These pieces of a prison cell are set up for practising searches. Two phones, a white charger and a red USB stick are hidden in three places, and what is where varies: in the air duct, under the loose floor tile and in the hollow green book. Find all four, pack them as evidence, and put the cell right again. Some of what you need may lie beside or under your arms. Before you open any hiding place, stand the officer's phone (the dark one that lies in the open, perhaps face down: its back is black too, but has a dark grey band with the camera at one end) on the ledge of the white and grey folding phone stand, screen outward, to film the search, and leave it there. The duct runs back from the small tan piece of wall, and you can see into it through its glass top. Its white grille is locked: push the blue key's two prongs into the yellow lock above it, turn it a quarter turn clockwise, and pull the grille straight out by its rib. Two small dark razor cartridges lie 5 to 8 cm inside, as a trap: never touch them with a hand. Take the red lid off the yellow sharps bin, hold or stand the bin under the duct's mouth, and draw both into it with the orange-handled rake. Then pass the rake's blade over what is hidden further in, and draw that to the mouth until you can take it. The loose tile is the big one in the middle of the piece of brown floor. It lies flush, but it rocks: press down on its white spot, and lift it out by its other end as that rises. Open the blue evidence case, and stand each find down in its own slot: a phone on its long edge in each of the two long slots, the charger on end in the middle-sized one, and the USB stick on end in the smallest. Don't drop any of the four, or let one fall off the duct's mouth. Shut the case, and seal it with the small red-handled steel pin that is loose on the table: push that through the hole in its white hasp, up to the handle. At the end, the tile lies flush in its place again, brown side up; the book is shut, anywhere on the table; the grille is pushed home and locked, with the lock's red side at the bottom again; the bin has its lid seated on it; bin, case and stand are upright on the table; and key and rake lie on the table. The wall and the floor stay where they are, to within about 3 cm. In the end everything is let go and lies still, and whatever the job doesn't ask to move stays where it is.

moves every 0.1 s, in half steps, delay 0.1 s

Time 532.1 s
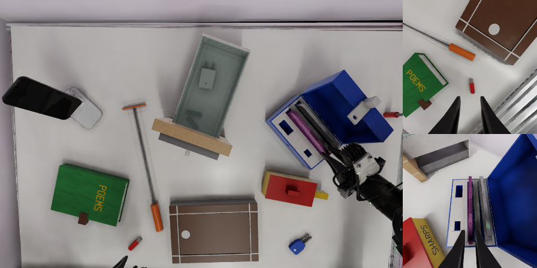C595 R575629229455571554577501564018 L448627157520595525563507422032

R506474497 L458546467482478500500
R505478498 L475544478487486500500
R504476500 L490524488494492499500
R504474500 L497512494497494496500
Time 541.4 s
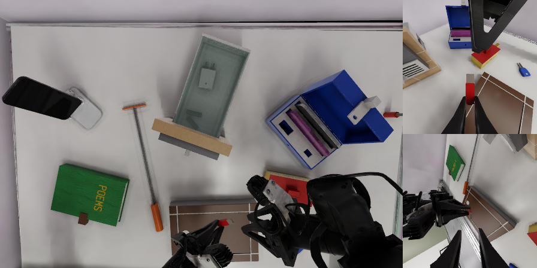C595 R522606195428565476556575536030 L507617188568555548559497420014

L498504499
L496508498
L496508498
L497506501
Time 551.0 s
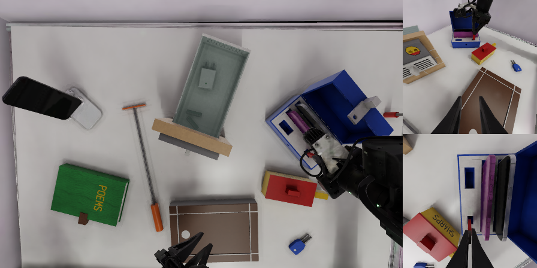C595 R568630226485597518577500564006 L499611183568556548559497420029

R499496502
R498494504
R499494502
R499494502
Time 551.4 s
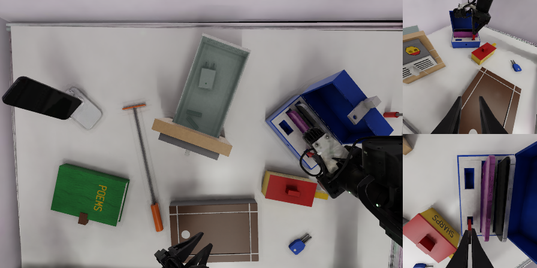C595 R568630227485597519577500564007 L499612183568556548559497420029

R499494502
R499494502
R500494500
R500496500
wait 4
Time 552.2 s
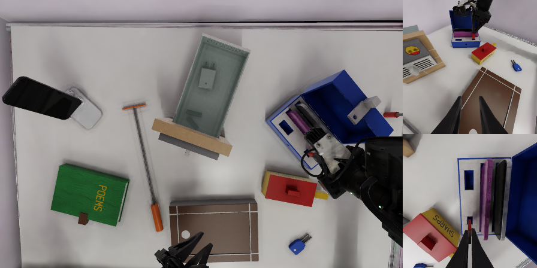C595 R568629227484597519577500564007 L499612183568556548559497420029

hold
R500508500
R500512500
R500518500
R499522502
R499522502
R498522504
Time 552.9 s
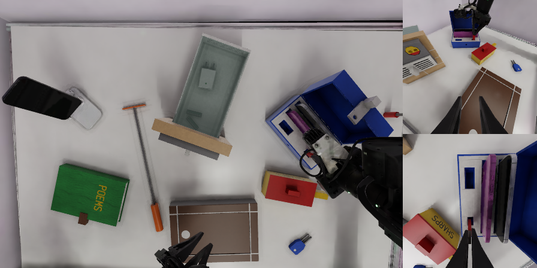C595 R568631226484597519577500564007 L499612183568556548559497420029

R498518504
R499514502
R499512502
R499512502
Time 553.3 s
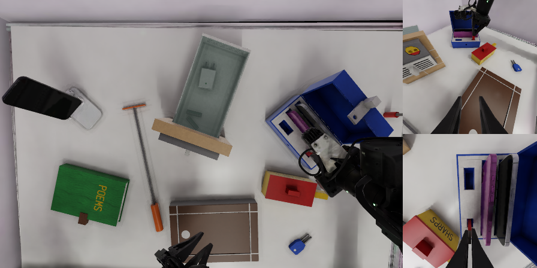C595 R568632227484597520577500564007 L499612183568556548559497420029

R500512500
R500512500
R500512500
R500512500
R500512500
R501512498
R501510498
R501510498
R501510498
R500508500
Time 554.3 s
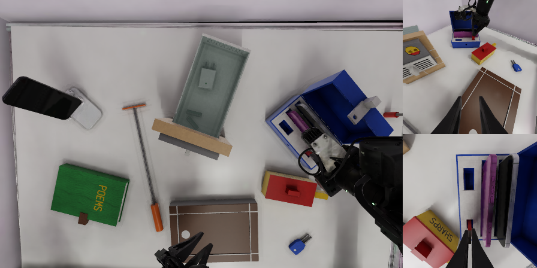C595 R568633227484597520577500564007 L499612183568556548559497420029

hold
hold
hold
R500496500
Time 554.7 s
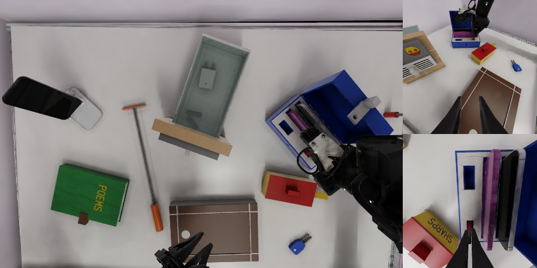C595 R568634227484597519577500564007 L499612183568556548559497420029

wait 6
R500508500 L525508486
R500520500 L551514472502496496500
R500520500 L593526451505494496508
R500516500 L623524442507488490508
R500510500501500498514 L640512444512484486510
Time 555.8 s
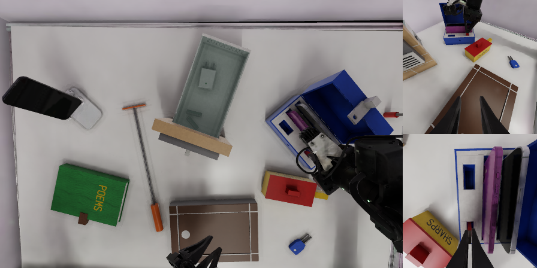C595 R568635227484597519577500564007 L510619174567558546557499418036

R500510500501500498511 L642504448512478481505
R500510500498500499509 L637500454513476480508
R501510498 L636502456512474481505
R500478496 L630504457512474481507
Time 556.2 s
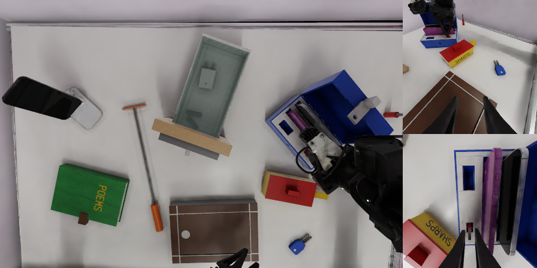C595 R568635227484597520577500564017 L533625161568553551559501420045

R500446491 L627508456511474483505
R465408480504500505505 L609510460509476487507
R429376472513502509505 L594512466507478490500
R397356460519502515509 L566520482505480496500
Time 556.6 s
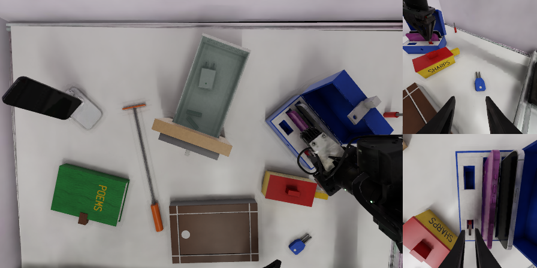C595 R566631226484597519577501564021 L554629151569544557564499423052

R369338452524502519505 L548528498504482500500
R364332454527506521509 L522534514503486504500
R374340457525510522506 L510534521502488505500
R402356447525516522509 L497520519502492505500
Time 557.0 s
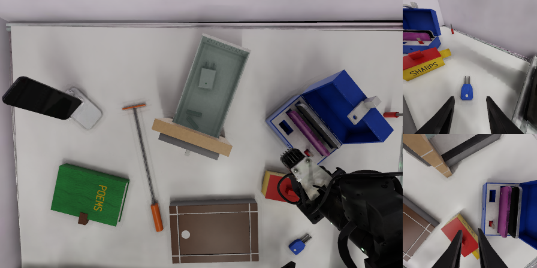C595 R545612219475592528574500567031 L562634150567542561567500426052

R424366438525520522505 L497504519501492503500
R506404424524528519500 L498492517502492501500
R576440418525534517500 L498490517502492501500
R628474418524538515500 L496490516502492501500
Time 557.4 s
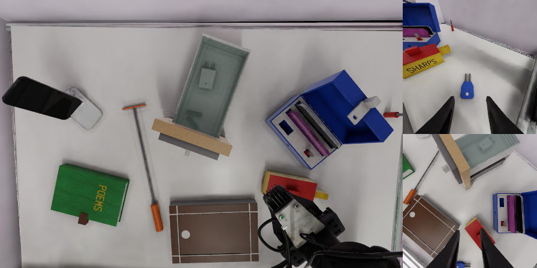C595 R539601206470588536578501563036 L562635150567543561567500426052

R642478430526540516500 L496494516502492501500
R634478446530538516500 L495496513502494501500
R627482447530536516500 L496500512
R614488451527530514500 L496504507
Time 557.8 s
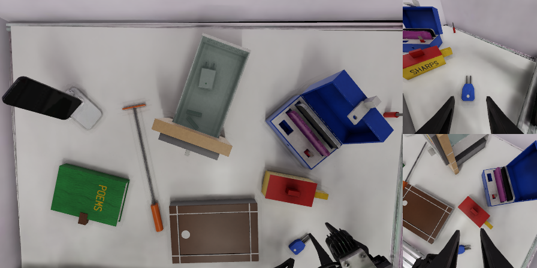C595 R562603191473584548587500549036 L562634151566542563569501428052

R604490455525528513500 L498504504
R586488466521522511500
R569492471519518507500
R545492478513510505500
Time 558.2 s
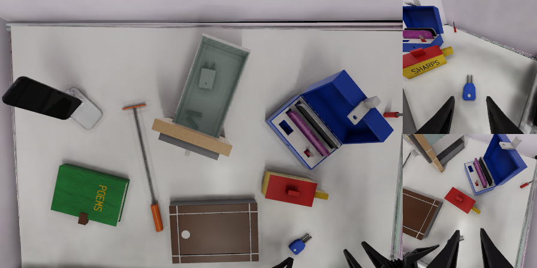C595 R579603183478578559594500535036 L561635151565542563569501428052

R532494483511504506500
R515494492507500504500
R506494497
R496494500
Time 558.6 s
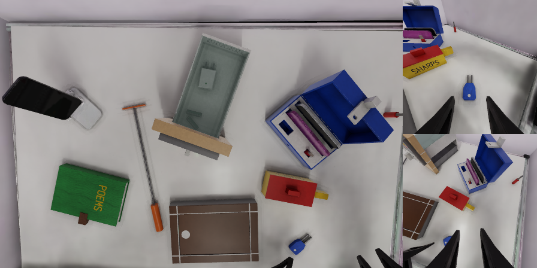C595 R583603181479576562595500532036 L561635151565542563569501428052

R496494500
R497494501
R497494501
R497494501
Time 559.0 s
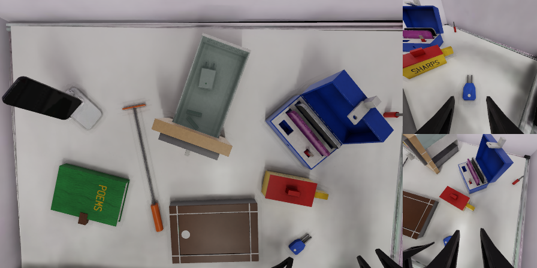C595 R583603181478575562595501533036 L561635151565542563569501428052

R497494501
R499494502
R499496502
hold
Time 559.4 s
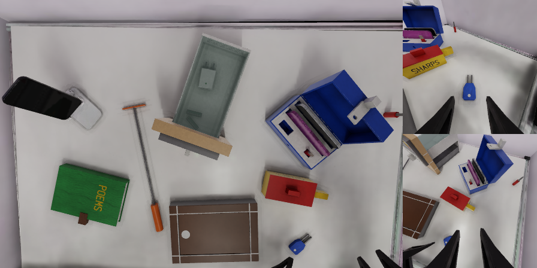C595 R583603181478575562594501533036 L561635151565542563569501428052

hold
L507516508
L514532516
L516544522
L511540517499504502500
L511532510
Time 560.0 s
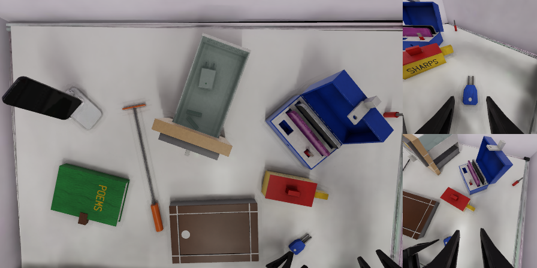C595 R582603181478574563594501533036 L562641154564543564571502429052

L514516503499506497500
L519510499500506496500
L517514498501506498500
L513518500
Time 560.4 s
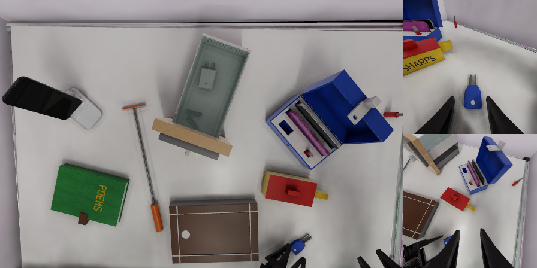C595 R582603181478574563594501533036 L564643155564543564570500429052

L512518502
L511516501
L511512501
L508508497
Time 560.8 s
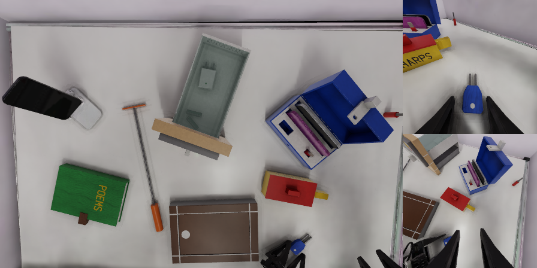C595 R582603181478574563594501533036 L565646156564543564570501429052

L508502497
L506500497
L507498495
L507498495
L505500496
L505500496
